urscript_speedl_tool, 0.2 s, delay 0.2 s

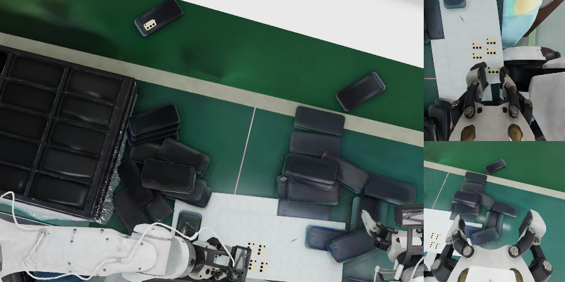R 368 985 31, -3 58 81, 100 0 4, 120. L 38 1110 -87, 65 75 -13, -20 0 -98, 26. Camera 1148, 0 99 17, 100 0 0

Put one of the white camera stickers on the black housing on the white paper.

speedl(in_tool([0.000, 0.000, 0.000, 0.00, 0.00, 0.00]), a=5) # right
rq_move(0) # right
speedl(in_tool([-0.048, -0.036, -0.070, -0.60, -0.20, 0.97]), a=5) # left
rq_move(213) # left
